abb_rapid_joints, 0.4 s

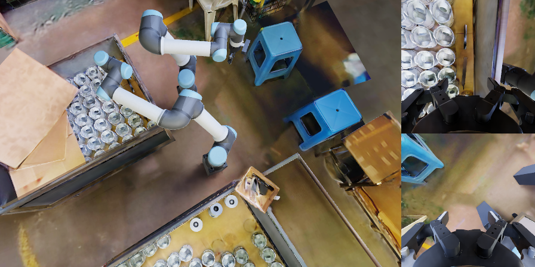R joints -205 -116 117 -90 -91 18, -329 -282 488, 2 1 -100, 68 73 2, 85. L joints -227 -129 -42 -102 86 34, 392 -357 504, -9 -1 -100, -98 -16 9, 85. Camera 173 447 1809, -9 -23 -97, -93 36 0
T_ROB_R: MoveAbsJ [-204.7,-116.0,117.1,-90.2,-91.0,18.0], vmax, fine, tool0;
T_ROB_R: g_MoveTo 85.0;
T_ROB_L: MoveAbsJ [-227.3,-128.8,-41.9,-102.1,85.7,33.8], vmax, fine, tool0;
T_ROB_L: g_MoveTo 84.7;

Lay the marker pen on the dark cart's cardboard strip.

T_ROB_L: MoveAbsJ [-227.2,-128.4,-42.1,-102.1,85.8,33.9], vmax, fine, tool0;
